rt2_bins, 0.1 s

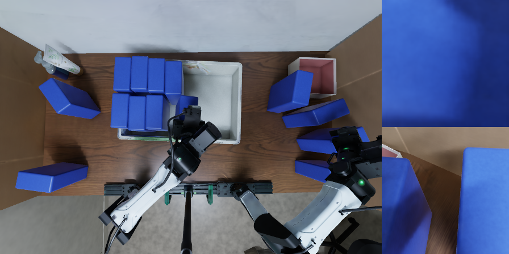R 271 -596 305, 40 -68 -62, -88 -46 -6, 92. L 353 2 260, 63 11 -77, -5 -98 -18, 68. Camera 289 -12 867, 6 0 -100, -1 -100 0

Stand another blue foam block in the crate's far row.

0 125 124 126 129 129 126 0 128 129 124 129 129 128 102
